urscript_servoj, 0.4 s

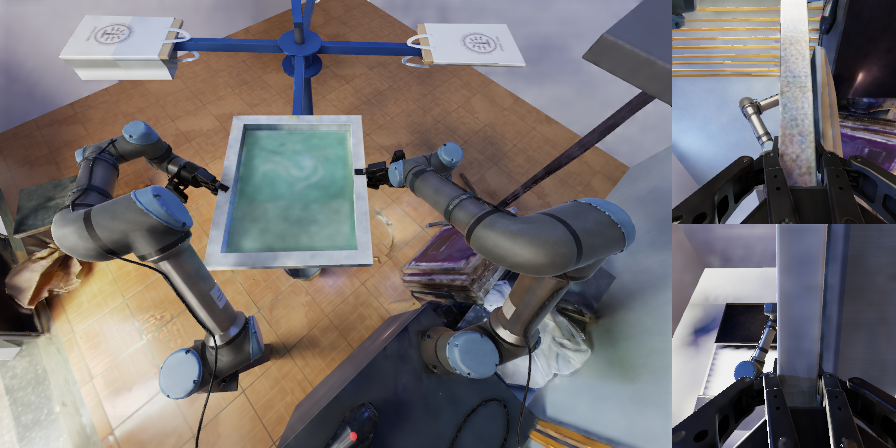R joints -75 -117 -94 -145 199 273, 571 -116 929, 7 100 2, 0 2 -100, 36. L joints -65 -134 -65 -162 56 -90, 522 321 928, -52 -86 2, -1 -2 -100, 36. Camera 70 2 1654, 40 -4 -91, -5 -100 2
servoj([-1.3131, -2.0461, -1.6327, -2.5318, 3.4733, 4.7688]) # right
rq_move(149) # right
servoj([-1.1358, -2.3382, -1.1382, -2.8347, 0.9823, -1.5742]) # left
rq_move(149) # left

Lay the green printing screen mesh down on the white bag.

servoj([-1.3099, -2.0523, -1.6456, -2.5124, 3.4764, 4.7672]) # right
rq_move(254) # right
servoj([-1.1312, -2.3429, -1.1526, -2.8165, 0.9863, -1.5741]) # left
rq_move(254) # left
